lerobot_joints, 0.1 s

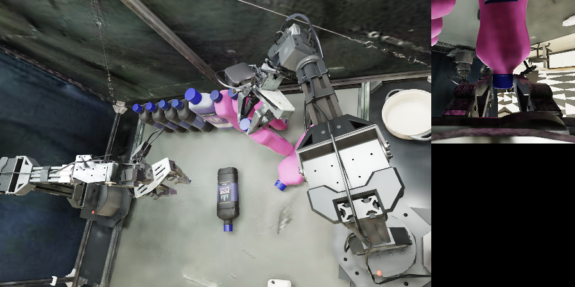R joints -69 5 13 56 101 -115, 212 -200 256, -63 64 -43, -72 -70 1, 30. L joints 7 8 6 3 66 -115, 67 40 155, 5 -18 -98, -55 82 -18, 53. Camera 0 -500 823, 24 54 -81, 16 -84 -51
{"right_j1.pos": -69.3, "right_j2.pos": 4.7, "right_j3.pos": 12.9, "right_j4.pos": 56.3, "right_j5.pos": 101.5, "right_j6.pos": -114.7, "right_grip.pos": 56, "left_j1.pos": 6.9, "left_j2.pos": 8.0, "left_j3.pos": 6.4, "left_j4.pos": 3.3, "left_j5.pos": 65.9, "left_j6.pos": -114.8, "left_grip.pos": 98}

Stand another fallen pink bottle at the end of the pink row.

{"right_j1.pos": -72.3, "right_j2.pos": 1.7, "right_j3.pos": 15.2, "right_j4.pos": 59.2, "right_j5.pos": 101.2, "right_j6.pos": -114.2, "right_grip.pos": 0, "left_j1.pos": 4.0, "left_j2.pos": 11.7, "left_j3.pos": 2.5, "left_j4.pos": 6.8, "left_j5.pos": 68.0, "left_j6.pos": -116.0, "left_grip.pos": 100}
